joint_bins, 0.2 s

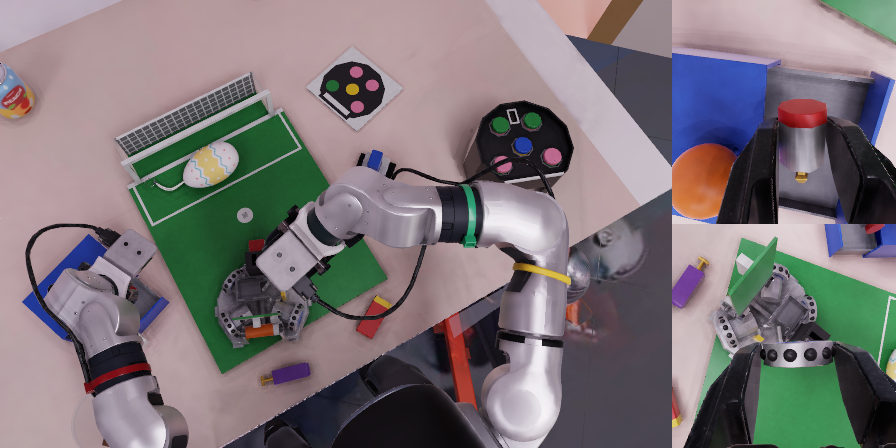R joints -103 -59 73 -8 49 35 56, 296 -4 178, 11 58 -81, 94 22 27, 41. L joints -83 41 -62 56 -4 31 -70, 410 206 62, 24 -9 -97, -87 -45 -17, 25. Camera 93 36 915, 27 -17 -95, -52 -85 0

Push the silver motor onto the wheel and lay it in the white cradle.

138 125 117 115 153 147 88 0 130 137 142 116 113 142 126 0
